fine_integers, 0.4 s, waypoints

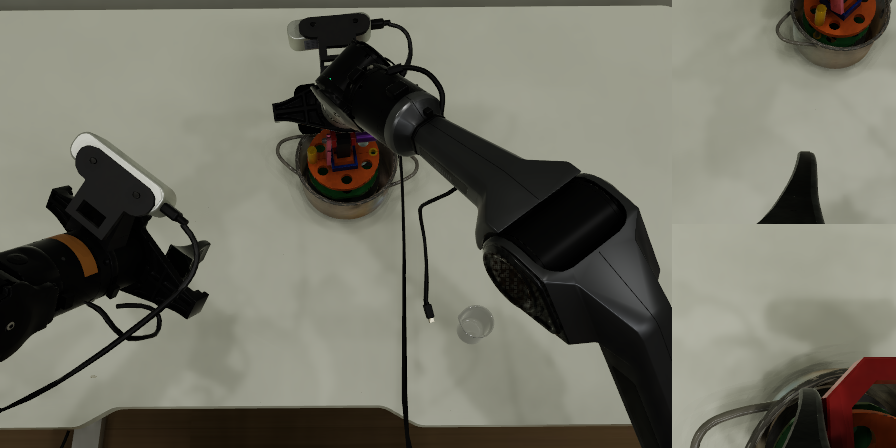R 464 1 101, 40 5 -92, 16 -99 2, 61. L 244 156 247, 53 -39 -75, -59 -81 0, 58. Camera 6 -3 885, 37 1 -93, 3 -100 0
46377,136,10132,-30480,-2587,-6432,6130,24422,15630,24714,26137,-8510,9866,5755

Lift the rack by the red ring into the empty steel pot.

45741,559,12562,-30233,-2647,-6669,6158,24418,15631,24704,26139,-8507,9856,5850
